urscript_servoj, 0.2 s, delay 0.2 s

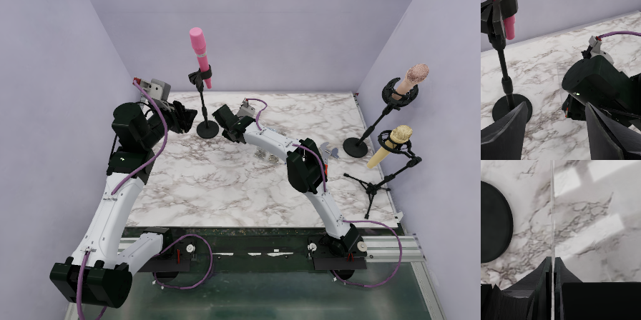R joints 45 140 122 -37 31 66, 464 74 75, 72 -1 -70, -36 -86 -35, 2. L joints -7 59 59 -3 22 -5, 346 197 352, 87 -48 -5, -48 -87 10, 46. Camera -119 46 840, 50 -1 -86, -1 -100 1
servoj([0.7831, 2.4361, 2.1354, -0.6528, 0.5361, 1.1481]) # right
rq_move(249) # right
servoj([-0.1203, 1.0361, 1.0288, -0.0501, 0.3923, -0.0898]) # left
rq_move(121) # left

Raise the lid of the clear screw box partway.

servoj([0.7654, 2.3138, 2.0145, -0.5211, 0.5392, 1.1663]) # right
rq_move(255) # right
servoj([-0.0819, 1.2059, 1.0013, 0.0777, 0.5060, 0.0254]) # left
rq_move(163) # left
